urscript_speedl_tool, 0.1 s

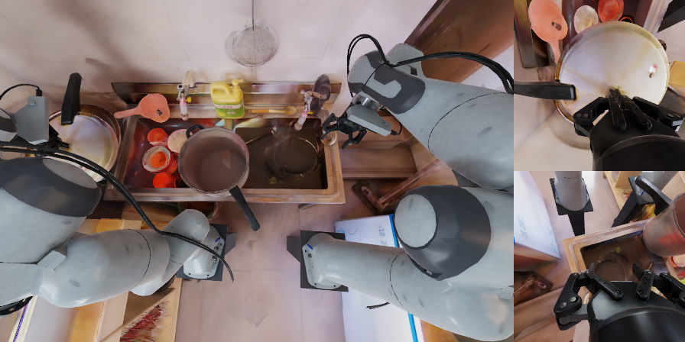R 287 676 312, -33 85 -40, -92 -19 36, 87. L -722 616 283, -7 99 11, 17 12 -98, 9. Camera 911, -2 96 28, 100 2 0

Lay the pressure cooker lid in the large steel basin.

speedl(in_tool([0.000, 0.000, 0.000, 0.00, 0.00, 0.00]), a=5) # right
rq_move(0) # right
speedl(in_tool([-0.123, -0.065, 0.042, 0.13, -0.09, -0.46]), a=5) # left
rq_move(254) # left
